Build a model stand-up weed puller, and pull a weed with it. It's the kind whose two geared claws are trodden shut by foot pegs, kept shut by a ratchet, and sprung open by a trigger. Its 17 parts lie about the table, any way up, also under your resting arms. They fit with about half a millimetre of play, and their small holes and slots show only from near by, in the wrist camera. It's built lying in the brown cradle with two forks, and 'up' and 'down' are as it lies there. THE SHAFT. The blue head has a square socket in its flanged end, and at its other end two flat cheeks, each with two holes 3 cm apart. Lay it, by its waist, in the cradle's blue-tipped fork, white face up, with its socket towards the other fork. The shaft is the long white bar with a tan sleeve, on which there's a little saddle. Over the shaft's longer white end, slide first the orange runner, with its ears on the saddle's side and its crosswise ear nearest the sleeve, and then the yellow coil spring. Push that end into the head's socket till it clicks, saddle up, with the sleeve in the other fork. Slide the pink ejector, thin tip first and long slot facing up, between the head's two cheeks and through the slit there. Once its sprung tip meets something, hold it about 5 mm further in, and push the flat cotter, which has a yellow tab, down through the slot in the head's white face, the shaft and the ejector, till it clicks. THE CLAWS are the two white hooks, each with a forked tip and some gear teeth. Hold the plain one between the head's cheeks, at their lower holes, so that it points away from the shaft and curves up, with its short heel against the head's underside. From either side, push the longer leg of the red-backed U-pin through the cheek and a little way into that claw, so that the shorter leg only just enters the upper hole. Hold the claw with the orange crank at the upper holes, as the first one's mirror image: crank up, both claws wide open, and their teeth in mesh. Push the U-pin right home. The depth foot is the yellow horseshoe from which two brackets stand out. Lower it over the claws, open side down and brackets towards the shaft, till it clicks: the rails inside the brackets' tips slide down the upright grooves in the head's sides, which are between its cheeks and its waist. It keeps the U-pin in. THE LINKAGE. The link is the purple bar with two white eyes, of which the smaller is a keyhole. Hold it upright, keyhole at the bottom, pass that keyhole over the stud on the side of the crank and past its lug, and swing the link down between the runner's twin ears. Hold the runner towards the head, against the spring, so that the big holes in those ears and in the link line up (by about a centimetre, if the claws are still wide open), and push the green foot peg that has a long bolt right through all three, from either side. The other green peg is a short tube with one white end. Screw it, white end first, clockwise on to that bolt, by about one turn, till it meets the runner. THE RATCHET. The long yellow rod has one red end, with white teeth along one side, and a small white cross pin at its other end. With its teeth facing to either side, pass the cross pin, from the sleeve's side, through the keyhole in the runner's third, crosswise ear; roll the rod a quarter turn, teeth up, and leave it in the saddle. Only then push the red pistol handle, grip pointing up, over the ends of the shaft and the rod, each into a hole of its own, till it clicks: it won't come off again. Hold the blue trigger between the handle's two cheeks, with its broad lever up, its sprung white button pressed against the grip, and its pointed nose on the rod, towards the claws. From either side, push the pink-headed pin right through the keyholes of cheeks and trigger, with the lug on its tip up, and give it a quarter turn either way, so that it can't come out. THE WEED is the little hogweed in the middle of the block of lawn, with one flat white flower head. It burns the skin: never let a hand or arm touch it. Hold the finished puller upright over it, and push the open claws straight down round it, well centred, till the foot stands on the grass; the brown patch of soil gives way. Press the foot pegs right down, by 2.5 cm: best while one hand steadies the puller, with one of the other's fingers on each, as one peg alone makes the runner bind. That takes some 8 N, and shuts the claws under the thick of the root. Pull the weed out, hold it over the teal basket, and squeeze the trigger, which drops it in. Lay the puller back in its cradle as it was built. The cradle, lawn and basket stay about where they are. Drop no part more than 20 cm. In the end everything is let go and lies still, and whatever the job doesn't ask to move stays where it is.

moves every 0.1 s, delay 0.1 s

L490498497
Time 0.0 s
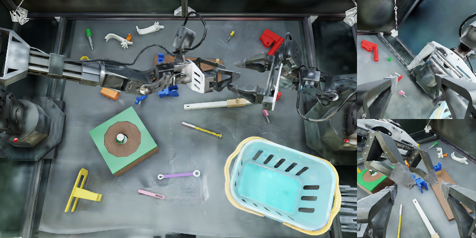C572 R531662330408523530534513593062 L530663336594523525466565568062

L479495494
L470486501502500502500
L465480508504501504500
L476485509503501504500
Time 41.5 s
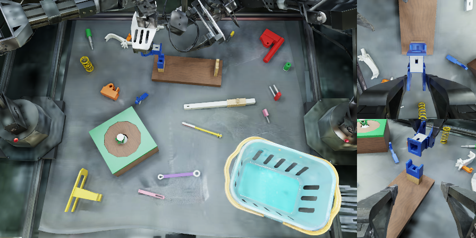C572 R499692375416532456452496588061 L474689366497600500511500599028

L500515497
L500513497
L500511496
L500511496
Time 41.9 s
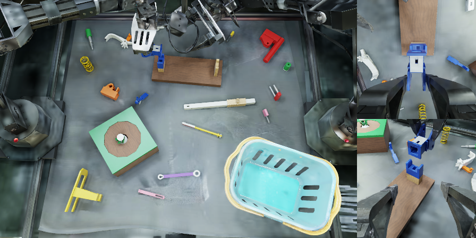C572 R499692375416532456452496588061 L475690366498600501511500599028

L500511496
L499511496
L500511496
L500511496
L500511496
L500511497
L500511497
L500511496
L500511496
L500511497
L500511496
L500511496
L500511496
L500511497
L500511497
L500509497
L500509497
L500509497
L500509497
L499509497
L499509497
L500509497
L500508497
L500508497
L500506498
L500505498
L500505499
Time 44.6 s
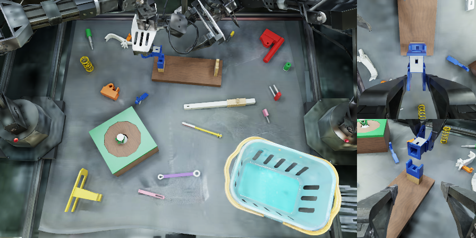C572 R499692375416532456452496588061 L474691366497600500511500599028

L501505498
L501505499
L502505499
L502505499
L502505499
L502505499
L502505499
L502505499
L502505499
L502505499
L502505499
L502505499
L502505499
L502504500
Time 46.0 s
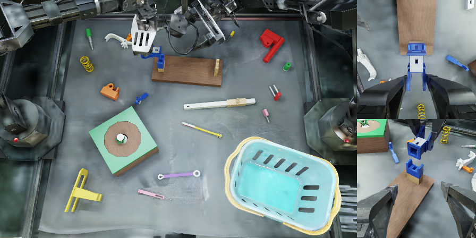C572 R499692375416532456452496588061 L474691365497600499511501599028

L502502500
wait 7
L500501499
L500503499
L499503499
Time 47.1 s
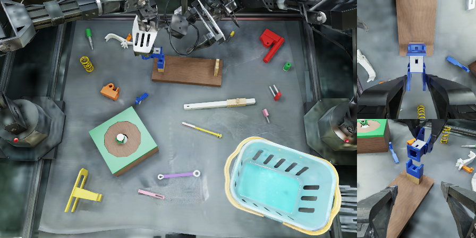C572 R499692375416532456452496588061 L475692366497600499511501599028

L499502498
L498502498
L498503498
L498503498
L498503498
L498502497
L498502498
L498502498
L498502498
L498502498
L498502498
L498502498
L498501498
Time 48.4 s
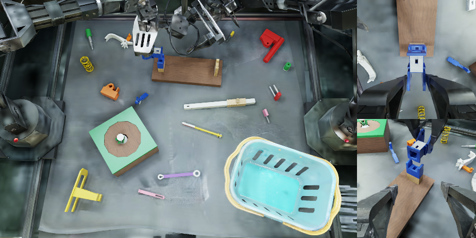C572 R499692375416532456452496588061 L475693366497600499511501599028

hold
hold
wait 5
L503501500500500498490
L504502500501500496490
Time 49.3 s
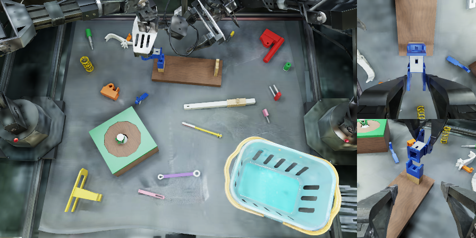C572 R499692375416532456452496588061 L474693365496600499511502599028

L505503499501500495490
L505501499502500494490
L504499499501500495490
L503497500501500497490
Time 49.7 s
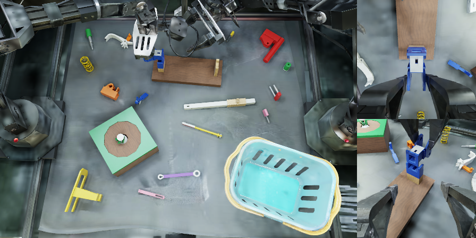C572 R499692375416532456452496588061 L476695365501600500510500599028

L502496500
L501497500
L501497500
L501496500
L501496500
L501496500
L501496500
L501497500
L501496500
L501496500
L501496500
L501496500
L501496500
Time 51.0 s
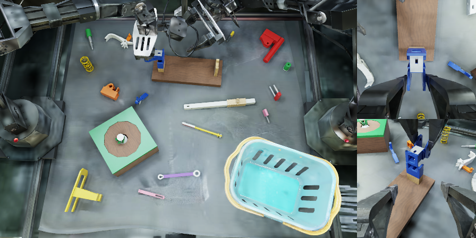C572 R499692375416532456452496588061 L476695365502600500510500600028

L501498500
L501498500
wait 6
L500502500
L501503500
L500505499
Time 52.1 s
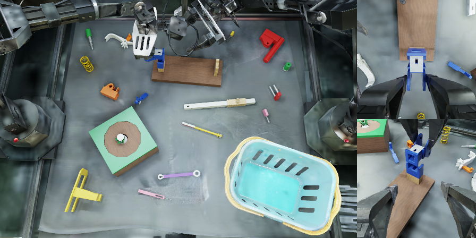C572 R499692375416532456452496588061 L476694365503600501510499600028

L499506499
L499508499
L499508498
L499509499
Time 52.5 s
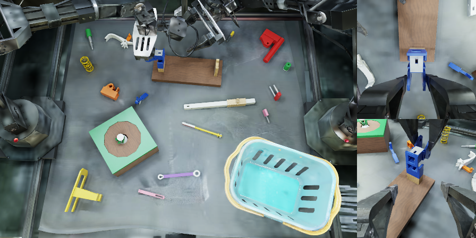C572 R499692375416532456452496588061 L476695365504600501510499600028

L499509498
L498510499
L498511498499501502490
L499512499
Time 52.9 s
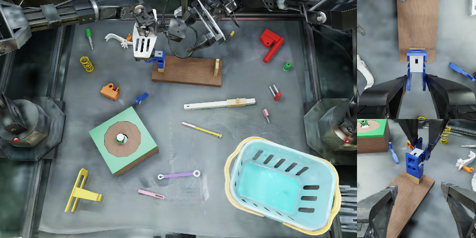C572 R499692375416532456452496588061 L476696365504600501510498600028

L499513499
L499514498
L499515499
L499512499
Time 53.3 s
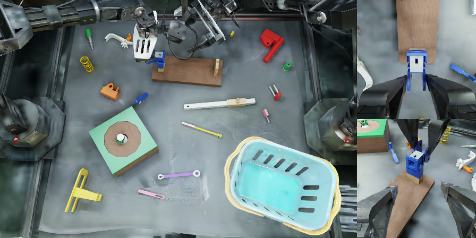C572 R499692375416532456452496588061 L476698365504600501510498599028

L498511499
L499510499
L499509499
L499508499
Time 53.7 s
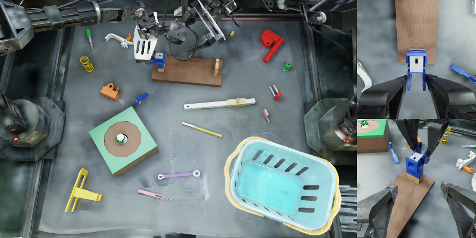C572 R499692375416532456452496588061 L476699365504600501510498599028

L498508499
L499507499
L499507499
L498508499
L498508499
L499507499
L499507499
L498508499
L498508499
L498508499
L498508499
L499507499
L499506499
L499504499
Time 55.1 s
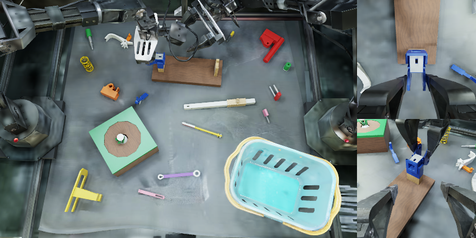C572 R499692375416532456452496588061 L476700365503600501510499599028

L499503499
L499503499
L499503499
L499502499
L499502499
L499502499
L499502499500500500514
L499502499500500500509
L499502499500500500507
hold
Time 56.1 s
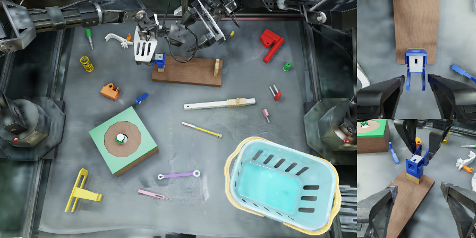C572 R499692375416532456452496588061 L476701365503600501510499599037

hold
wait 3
L500486500
L499473500
L494461503500498499500
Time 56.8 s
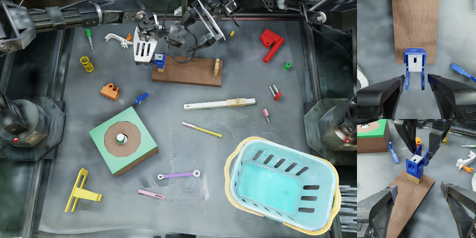C572 R499692375416532456452496588061 L475701364502600500510500599037

L490454506501496497500
L487458508501495497500
R502501491499499496476 L480462511501493496500
R503501481498498491476 L474465511501491495500
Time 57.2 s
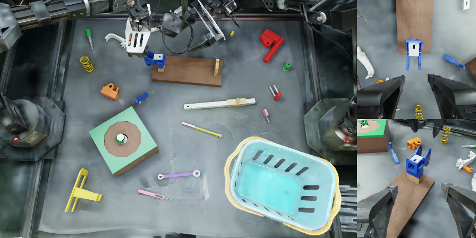C572 R499692374417533456452497588056 L471689364502600500508500600037

R505501475498497488487 L470466511501490495500
R506501472499496487500 L466470508500490497500
R508503472499497486500 L465472505500490497500
R510503473500497485500 L465473504500490497500
